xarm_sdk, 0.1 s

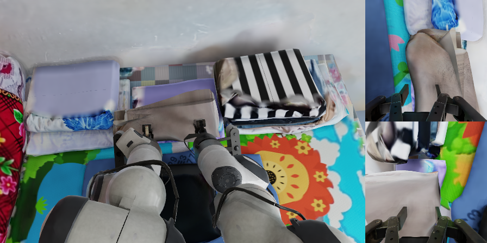R 664 8 98, 71 11 -69, -68 -12 -72, 57. L 666 167 69, 69 1 -73, 73 0 69, 55. Camera 120 83 1106, 51 -2 -86, -5 -100 0
right.set_servo_cartesian([663.6, 7.7, 97.8, -133.7, -0.3, -80.6])
right.set_gripper_position(548)
left.set_servo_cartesian([666.3, 166.8, 69.1, 136.7, -0.2, 90.2])
left.set_gripper_position(536)

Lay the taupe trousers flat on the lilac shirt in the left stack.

right.set_servo_cartesian([653.6, 6.9, 91.0, -133.7, -0.3, -80.7])
right.set_gripper_position(545)
left.set_servo_cartesian([661.0, 166.9, 61.2, 136.9, -0.2, 90.3])
left.set_gripper_position(541)
